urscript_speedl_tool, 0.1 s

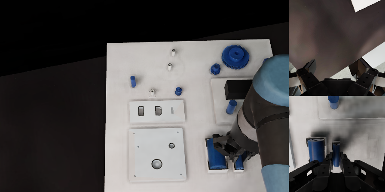R 186 748 271, 0 100 0, 100 0 2, 13. L -244 481 63, 2 100 0, 92 -2 -39, 85. Camera 789, 0 88 47, 100 0 0

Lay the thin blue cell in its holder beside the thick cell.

speedl(in_tool([0.000, 0.000, 0.000, 0.00, 0.00, -0.06]), a=5) # right
rq_move(176) # right
speedl(in_tool([0.000, 0.000, 0.000, 0.00, 0.00, 0.00]), a=5) # left
rq_move(0) # left
